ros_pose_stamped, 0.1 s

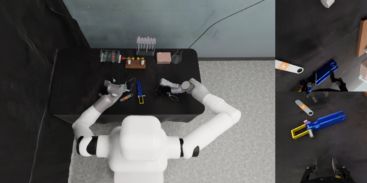R 408 -150 54, 9 74 -67, 98 -18 -6, 33. L 436 60 68, 39 -32 -86, 87 -18 46, 33. Camera -6 10 1245, 33 -1 -94, 2 -100 1
right_pose: {position: {x: 0.4082, y: -0.1500, z: 0.0542}, orientation: {x: -0.709, y: -0.575, z: -0.294, w: 0.281}}
right_gripper: {position: 0.0331}
left_pose: {position: {x: 0.4360, y: 0.0601, z: 0.0680}, orientation: {x: 0.765, y: 0.588, z: 0.060, w: 0.256}}
left_gripper: {position: 0.0327}

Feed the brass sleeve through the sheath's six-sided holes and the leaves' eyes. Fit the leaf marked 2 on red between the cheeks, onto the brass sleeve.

right_pose: {position: {x: 0.4140, y: -0.1856, z: 0.0557}, orientation: {x: -0.755, y: -0.527, z: -0.309, w: 0.237}}
right_gripper: {position: 0.0333}
left_pose: {position: {x: 0.4636, y: 0.0776, z: 0.0743}, orientation: {x: 0.801, y: 0.534, z: 0.115, w: 0.246}}
left_gripper: {position: 0.0344}
